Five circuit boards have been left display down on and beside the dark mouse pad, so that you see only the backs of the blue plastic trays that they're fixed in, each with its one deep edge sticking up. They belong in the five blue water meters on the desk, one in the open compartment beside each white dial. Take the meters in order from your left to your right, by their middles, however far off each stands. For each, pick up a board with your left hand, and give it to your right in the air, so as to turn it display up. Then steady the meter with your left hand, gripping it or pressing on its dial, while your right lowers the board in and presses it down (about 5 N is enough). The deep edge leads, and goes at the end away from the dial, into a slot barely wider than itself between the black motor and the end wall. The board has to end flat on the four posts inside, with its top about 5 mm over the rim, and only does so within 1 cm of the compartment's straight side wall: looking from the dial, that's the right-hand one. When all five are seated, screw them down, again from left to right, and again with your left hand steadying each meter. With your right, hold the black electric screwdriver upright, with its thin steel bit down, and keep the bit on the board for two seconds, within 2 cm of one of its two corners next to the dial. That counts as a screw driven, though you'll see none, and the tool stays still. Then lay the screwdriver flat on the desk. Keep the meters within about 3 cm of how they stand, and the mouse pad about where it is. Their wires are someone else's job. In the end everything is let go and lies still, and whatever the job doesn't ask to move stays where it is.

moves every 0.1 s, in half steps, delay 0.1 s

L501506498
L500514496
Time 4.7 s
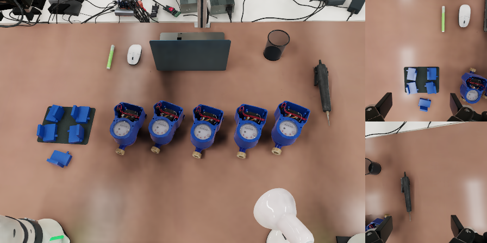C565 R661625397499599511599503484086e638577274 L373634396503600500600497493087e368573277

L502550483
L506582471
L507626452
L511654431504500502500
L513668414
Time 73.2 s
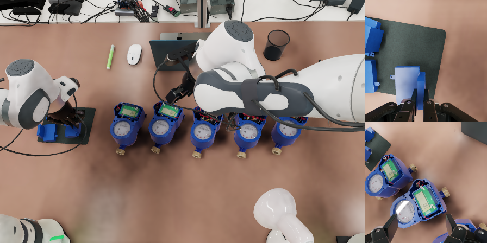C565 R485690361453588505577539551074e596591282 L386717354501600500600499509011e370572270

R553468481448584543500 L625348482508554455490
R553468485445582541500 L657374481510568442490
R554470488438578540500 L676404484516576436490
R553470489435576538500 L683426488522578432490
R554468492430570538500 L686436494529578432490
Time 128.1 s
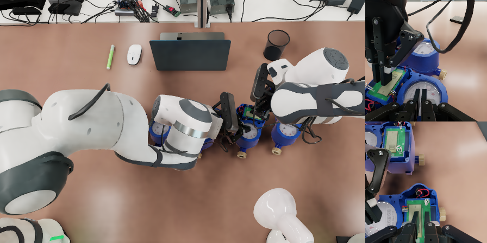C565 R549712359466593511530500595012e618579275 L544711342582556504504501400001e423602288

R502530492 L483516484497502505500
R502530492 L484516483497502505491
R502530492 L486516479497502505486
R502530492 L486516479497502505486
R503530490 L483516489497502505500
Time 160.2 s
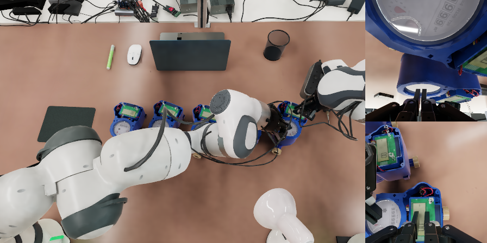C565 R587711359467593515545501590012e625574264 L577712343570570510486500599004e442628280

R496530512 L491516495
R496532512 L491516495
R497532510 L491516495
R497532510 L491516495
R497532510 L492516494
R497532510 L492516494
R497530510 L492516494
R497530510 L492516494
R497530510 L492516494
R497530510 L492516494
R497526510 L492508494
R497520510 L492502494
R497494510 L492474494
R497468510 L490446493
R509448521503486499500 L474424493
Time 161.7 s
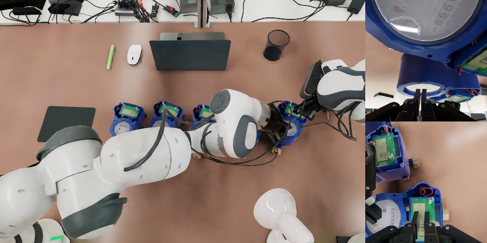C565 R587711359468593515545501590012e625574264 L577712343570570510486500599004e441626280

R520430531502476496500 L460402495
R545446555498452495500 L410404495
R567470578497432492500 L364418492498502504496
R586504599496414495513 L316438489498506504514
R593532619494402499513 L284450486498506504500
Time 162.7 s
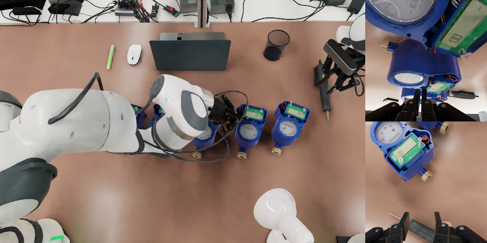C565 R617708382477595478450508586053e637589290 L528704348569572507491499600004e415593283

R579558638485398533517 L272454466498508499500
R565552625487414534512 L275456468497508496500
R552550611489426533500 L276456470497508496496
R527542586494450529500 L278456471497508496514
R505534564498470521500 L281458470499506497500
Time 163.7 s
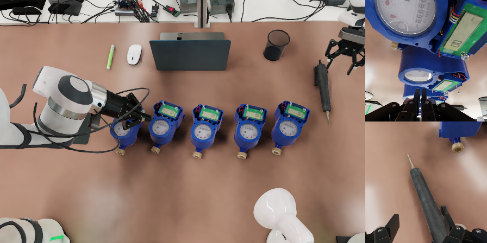C565 R633716402483588455410504543070e644625318 L450703349569573501499499600004e378573272

R492514511502498510500 L350504462498506495500
R494514508501498507500 L404518463500506496500
R495508504 L447528468
R496502503e515510501 L482524470
R497496501e514504499 L498524478
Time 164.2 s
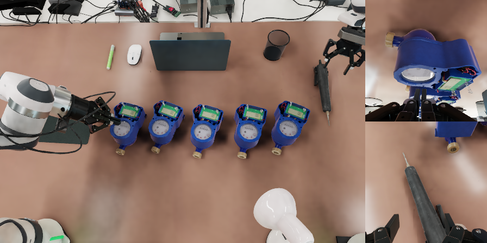C565 R632718403480587456409500542070e646628319 L430707347570572500502498600004e371572271

R497494501 L502520483
R499496497 L505516487
L504508488
R497500496 L505502491
R497500496 L504498493
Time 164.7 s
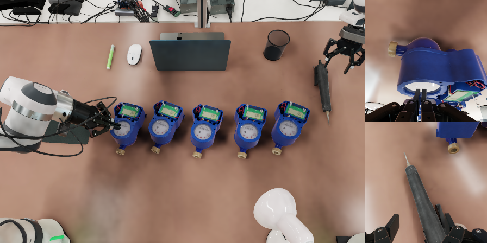C565 R632717404479587456409499542070e648629319 L430712346569572499503499600004e373573274

R497500496 L504498493
R499502497e514502499 L503498490
R499502497e515504497 L501502489
R497502496 L499504488
L499506488
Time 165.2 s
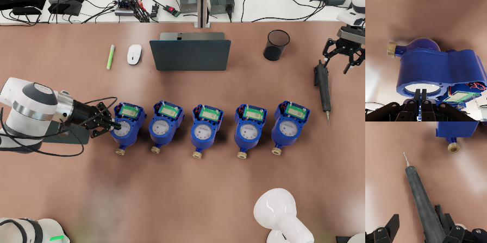C565 R632717404480588456409501542070e648629319 L430712346570572499503498600004e373573274

R504502497 L498510487
L496512486
L494516486
L492518485
L490520484
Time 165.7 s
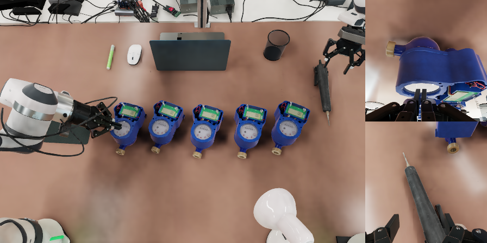C565 R632718403479587456409500542070e650629318 L430712346571571500503498600004e374573275

Re513504498 L490522484
Re514504499 L490522484
L490522484
L490522484
L489522483
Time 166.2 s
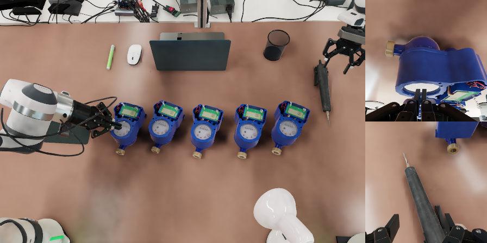C565 R632717403479587456409500542070e651630318 L430712346571570500503497600004e374573275

L489522483
L489522483
L489522483
L489522483
L489522483
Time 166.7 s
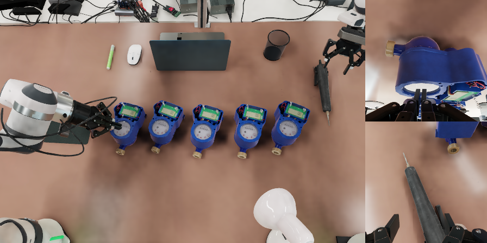C565 R632718403480587456409500542070e651630318 L430712346571570500503497600004e374573275

L489522483
L489522483
R499506497500494500500 L489522483
R497510494500486500500 L489522483
R490528484500470500500 L489522483
R482546475502456501500 L489522483
R480564465502460501500 L489522483
R480576460502470501500e523496492 L489522483
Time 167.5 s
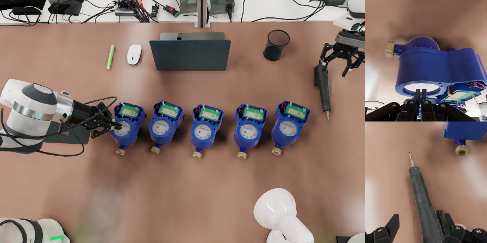C565 R630722400487587453404501529070e651630318 L430712346571570500503497600004e374573275

R488580458503482504500e538496488 L489522483
R492580455502490505500 L489522483
R498562465503496506495 L489522483
R501544473503498504495 L489522483
R499522484504500502481 L489522483
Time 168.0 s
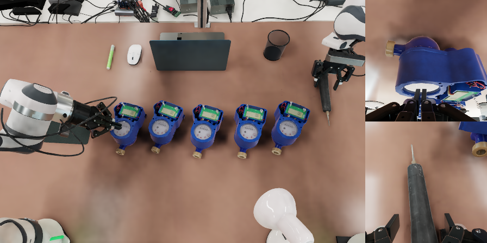C565 R629736393490587451402501522065e654631318 L430712346571570500503497600004e374573275

R497510492504500502486e524500492 L489522483
R497504496504500500477e524504492 L489522483
R496502498502500501490 L489522483
R497504496501500503485 L489522483
R498508495499500502493 L489522483
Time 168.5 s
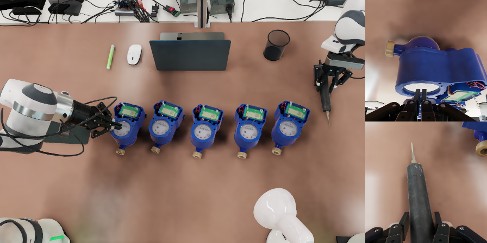C565 R628736393490588453402500521041e657631317 L430712346571570500503497600004e374573275

R498506495500500500477 L489522483
R500506496500500500482 L489522483
R500506496500500500482e513506498 L489522483
R500506496500500500483e513506498 L489522483
R500506496 L489522483
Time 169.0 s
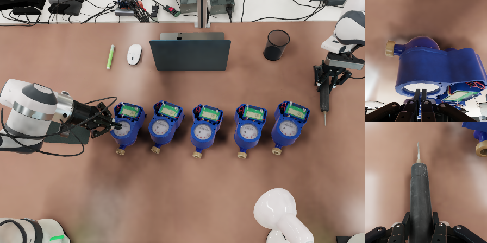C565 R628736393490588453402501521035e658632317 L430712346571570500503497600004e374573275

R500506496 L489522483
R500506496 L489522483
R500506496 L489522483
R500506496 L489522483
R500496496 L489522483
R500486496 L489522483
R500450496 L489522483
R500414496 L489522483
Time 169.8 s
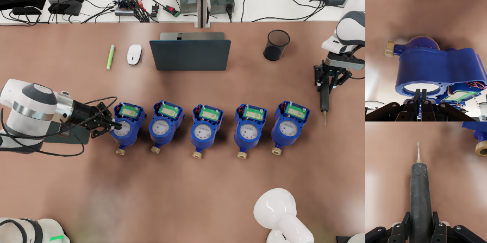C565 R628736392490588453402500521035e659631316 L430712346571570500503497600004e374573275

R501368498 L489522483
R504330502 L489522483
R485302499500512496490e493414469 L489522483
R463288494499522493490e483408468 L489522483
R411286485494548486490 L489522483
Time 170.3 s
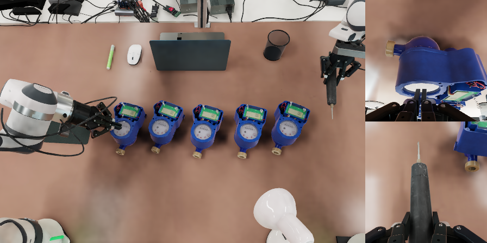C565 R627714392489587452403502526035e659623313 L430712346571570500503497600004e374573275

R371292475489568478490 L489522483495500504496
R336322468483584473490 L489522483495500504514
R319348466478592468490 L489522483495500504500
R311386464475596466490 L488522485
R312414462471598465490 L489522483495500504491
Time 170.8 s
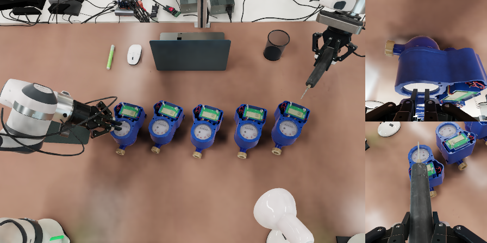C565 R598686386478584450433524570035e651612310 L431712346571570500502498600018e374573275

R315432466470598466490 L488522480495500504486
R317440469468598465490 L488522480495500504487
R319438470467598464490 L487516482495500504500
R318434472464598465490 L486516484495500504500
R315430473462596464490 L486516484495500504500
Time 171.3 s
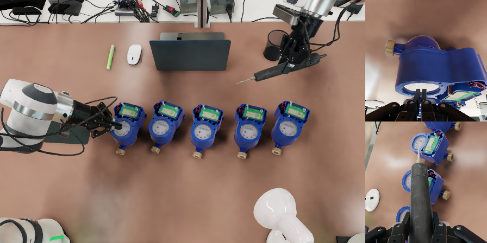C565 R561680378465578448495554584035e640608310 L431712346572570500503498600004e374573275

R315428473461596466490e418456475 L487516482495500504496
R314426472457594466490e416462474 L487516482495500504514
R314426475456592468490 L486516484495500504500
R314422475452590466490 L486516484497500505500
R312422476449590469490 L487516482497500505491
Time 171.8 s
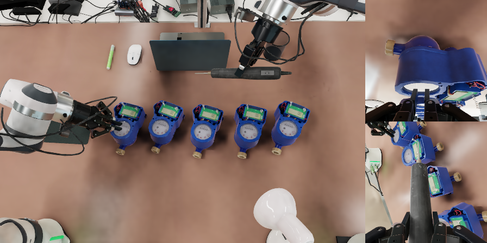C565 R530674371454573448550569553035e628606309 L431712346572570500502498600016e374573275

R310418479446590469490 L488516480497500505486
R308416483445588471490 L488516480497500505486
R306412486441586474490 L486516484497500505500
R302408486439584475490 L486512484497500505500
R298408489435584477490 L486512484497500505500
